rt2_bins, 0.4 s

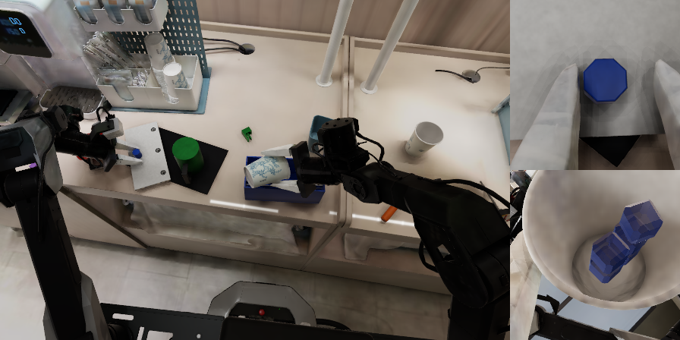R 390 24 142, 22 80 -55, -62 -33 -71, 68. L 453 404 35, 27 -65 -71, -91 -42 3, 39. Camera 69 30 762, 45 4 -89, 10 -100 0

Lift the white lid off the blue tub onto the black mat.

0 131 123 133 159 147 130 84 125 134 153 129 129 142 150
